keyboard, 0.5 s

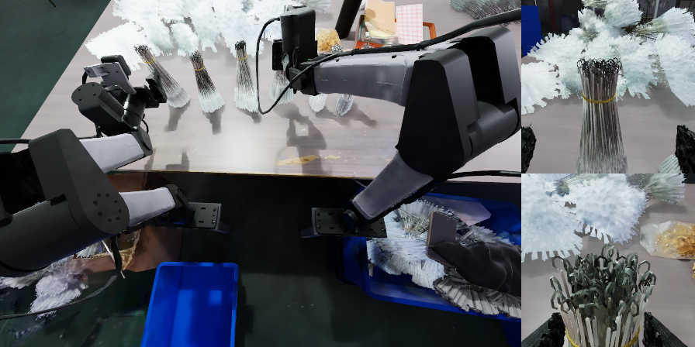R 71 349 547, -3 34 94, 100 1 3, 50. L -343 343 436, -4 1 100, 100 -2 4, 90. Camera 560, -2 93 37, 100 2 0

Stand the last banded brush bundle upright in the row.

R> d1 f8 x41
